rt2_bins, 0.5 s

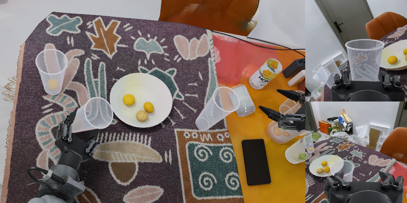R 489 -321 231, 71 50 -50, 57 -82 1, 88. L 497 150 105, 92 -31 -24, -39 -80 -45, 64. Camera 153 212 865, 44 -28 -85, -12 -96 25

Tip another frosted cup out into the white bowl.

0 128 128 128 128 128 128 0 180 109 126 173 115 113 88
